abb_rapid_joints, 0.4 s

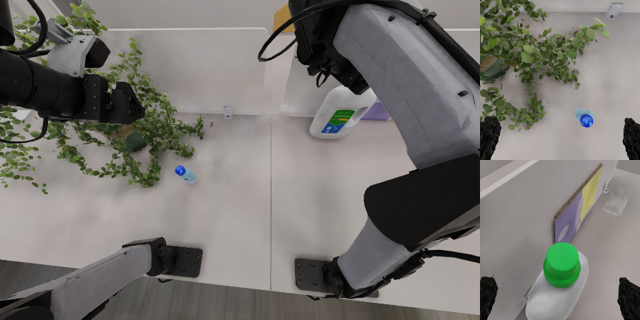R joints 18 114 118 -74 59 66, 443 -233 286, 44 -76 -49, -87 -50 1, 93. L joints 12 76 98 -83 7 11, 276 271 303, 48 -2 -88, -2 -100 1, 94. Camera 65 -3 549, 43 8 -90, 8 -100 -5
T_ROB_R: MoveAbsJ [18.3,113.5,118.2,-74.2,59.1,66.0], vmax, fine, tool0;
T_ROB_R: g_MoveTo 92.9;
T_ROB_L: MoveAbsJ [12.1,76.2,98.0,-83.2,6.9,11.0], vmax, fine, tool0;
T_ROB_L: g_MoveTo 94.0;

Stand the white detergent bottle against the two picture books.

T_ROB_R: MoveAbsJ [16.4,123.2,119.1,-79.2,63.1,81.7], vmax, fine, tool0;
T_ROB_R: g_MoveTo 93.9;
